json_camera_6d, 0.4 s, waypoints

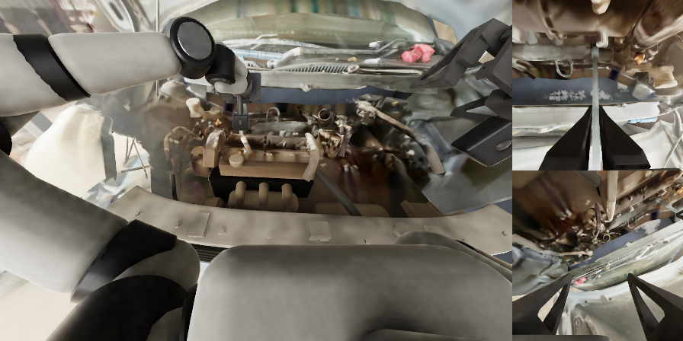R 305 -122 252, -4 -16 99, -88 -47 -11, 89. L -38 -230 477, 1 -18 98, -100 -2 1, 10. Base. Camera 158, 1 -68 -73
{"right": {"position": [0.305, -0.122, 0.252], "rotation": [-0.479, 0.870, 0.121, -0.877, -0.468, -0.110], "gripper": 0.089}, "left": {"position": [-0.038, -0.230, 0.477], "rotation": [-0.015, 0.984, 0.175, -1.000, -0.017, 0.008], "gripper": 0.010}, "base": [0.000, 0.000, 0.000]}

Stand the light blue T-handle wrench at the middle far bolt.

{"right": {"position": [0.305, -0.122, 0.252], "rotation": [-0.479, 0.869, 0.121, -0.877, -0.468, -0.110], "gripper": 0.089}, "left": {"position": [-0.034, -0.216, 0.478], "rotation": [-0.017, 0.981, 0.193, -1.000, -0.018, 0.004], "gripper": 0.000}, "base": [0.000, 0.000, 0.000]}
